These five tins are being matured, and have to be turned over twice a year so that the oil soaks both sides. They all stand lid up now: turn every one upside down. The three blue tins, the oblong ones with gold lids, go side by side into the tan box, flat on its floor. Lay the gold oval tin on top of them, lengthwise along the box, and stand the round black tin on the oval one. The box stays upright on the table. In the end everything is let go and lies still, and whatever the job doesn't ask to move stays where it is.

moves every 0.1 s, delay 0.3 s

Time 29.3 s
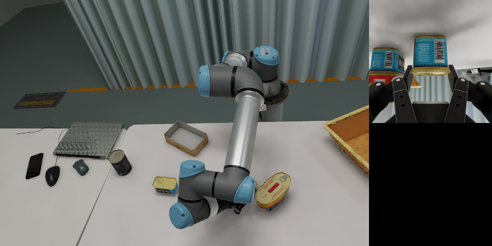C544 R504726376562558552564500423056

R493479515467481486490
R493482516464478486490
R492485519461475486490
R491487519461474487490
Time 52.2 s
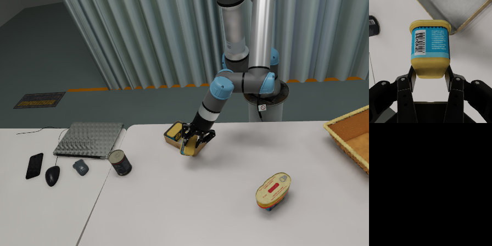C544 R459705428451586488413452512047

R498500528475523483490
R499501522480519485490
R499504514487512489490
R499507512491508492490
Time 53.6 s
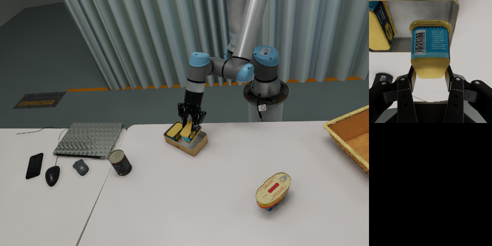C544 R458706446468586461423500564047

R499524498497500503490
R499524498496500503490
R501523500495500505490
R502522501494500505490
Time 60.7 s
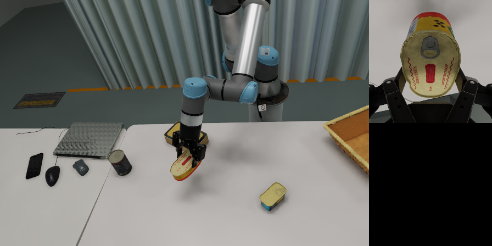C544 R451699398473591469425500566073

R431496525500495500490
R432496525499495500490
R432497525499495500490
R432497525500495500490
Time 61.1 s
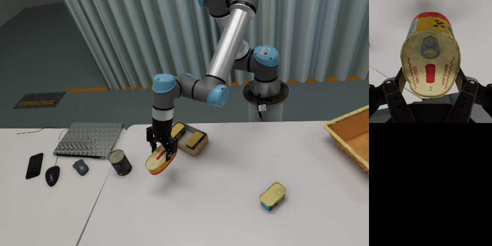C544 R426697407474591468421500562073

R431498525500495500490
R434499524500495500490
R436501523499494500490
R446502519500494500490
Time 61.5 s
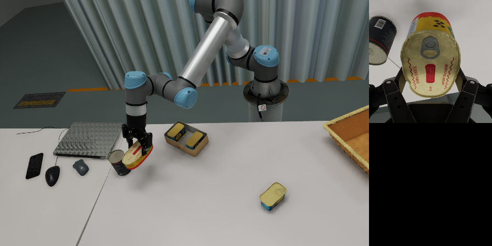C544 R401696416477591466418500557073

R454504517500494500490
R469506511500497500490
R478507508
R491505503
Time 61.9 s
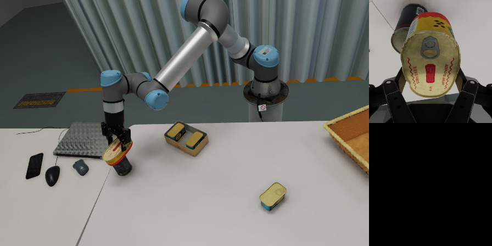C544 R381697423479591464414500550073

R495501502
hold
hold
hold
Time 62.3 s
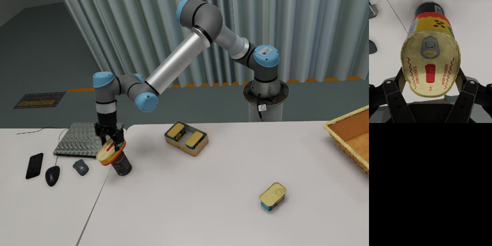C544 R375699425480591464413501550073

hold
R500505499
R501510499
R501514499
R501514500
R500510500
R500508500
R500504500
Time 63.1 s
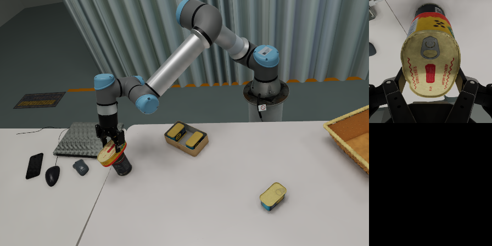C544 R375702425480591463413501550073

R501503500
hold
hold
hold
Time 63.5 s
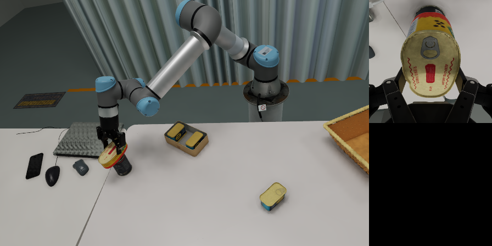C544 R375704425480591463413501550073

hold
R500499500500499500516
R500498500500499500516
R501488501500499500516
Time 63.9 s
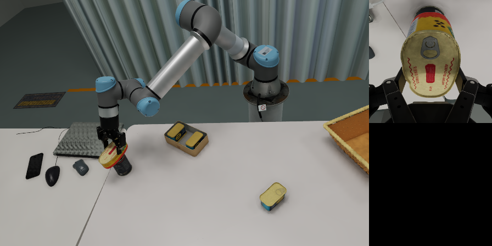C544 R375705425480591463413501550073

R501479504500500500510
R505461504503501499500
R509451502505502497500
R525463501515504494500
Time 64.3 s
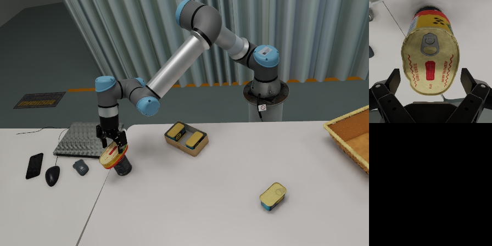C544 R376701426480591463413501549089

R539483502522505491500
R550502506528505491500
R550504509528504492500
R550505514528503495500
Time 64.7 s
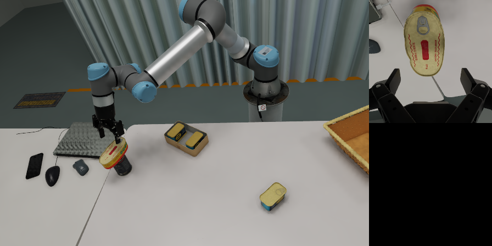C544 R384689427485597479415498552089

R549503516529502497500
R546499518529500499500
R544496518530498500500
R539489518529496503500
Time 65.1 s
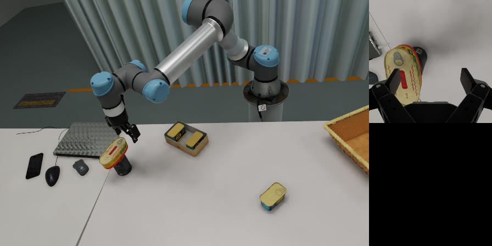C544 R402691431493599515417486554089

R536485518529495504500
R532481516528493506500
R529478513528491507500
R524475507527488508500
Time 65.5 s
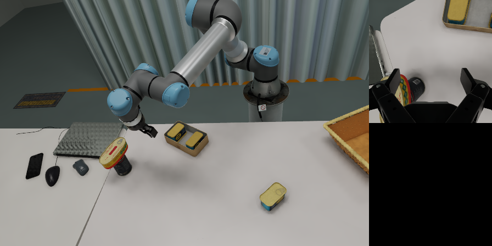C544 R417688438489586549416465542089

R521472505527487509500
R518470498525485510500
R516469494524484510500
R513468486522481510500
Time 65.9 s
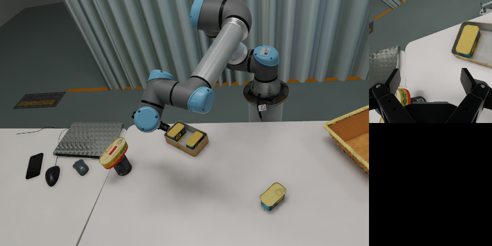C544 R426679441473563573416447515089

R512468482521480509500
R512470475520478509500
R512470471519477509500
R513474463517475508500
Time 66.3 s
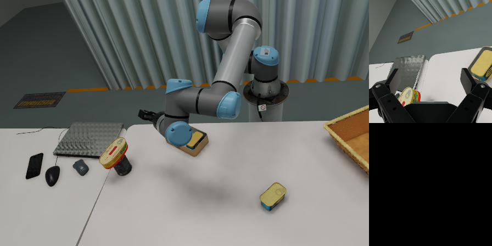C544 R431668437449536579425437480089

R515476459516475507500
R518481453515474506500
R520484450515473505500
R524492446514472503500
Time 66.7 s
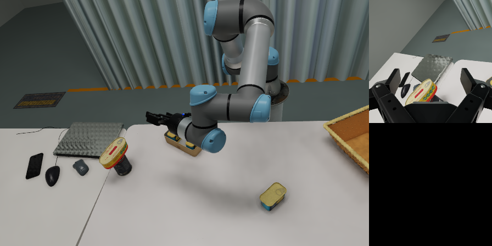C544 R436658425425513565443438446089

R527495444513472502500
R533501443512472501500
R537504442513471499500
R544513443513472497500
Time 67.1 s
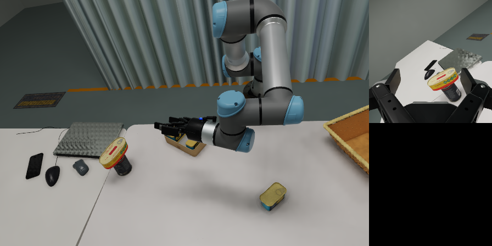C544 R444654406407499537469448420089

R547518444513472495500
R552524449512473494500
R555527452513474493500
R559532459513476491500
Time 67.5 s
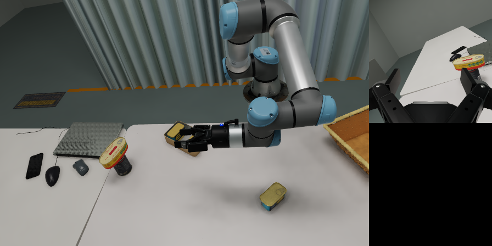C544 R459658386400499501499462408089

R560535463513477490500
R561540472513479489500
R562542477514480490500
R562544486514483489500
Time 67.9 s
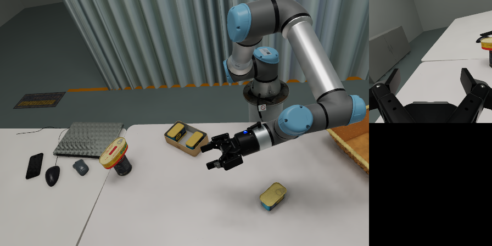C544 R480668370405511471526475407089

R563546490515483489500
R562548498515486488500
R561549503516486489500
R556550511515489490500
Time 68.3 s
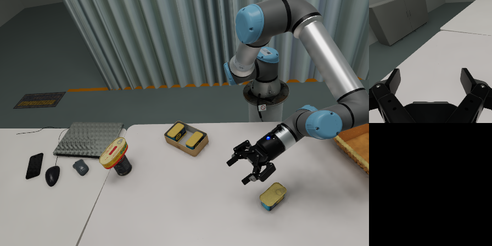C544 R502683364417530454544486411089

R553551515515490490500
R542548516512493492500
R533543515511495494500
R518533511506497497500
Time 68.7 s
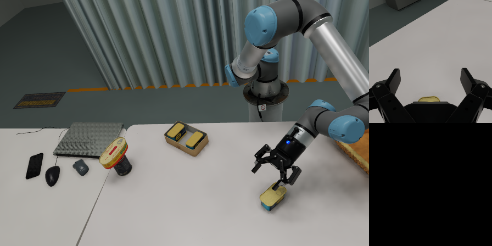C544 R523701367430550449556495417089

R510527508504499498500
R503515503
R501508501
R500501501
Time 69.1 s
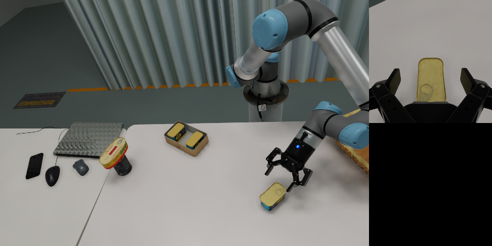C544 R532713371435559451560499420089

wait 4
R500511500
R500521500
R500530500
R500529500
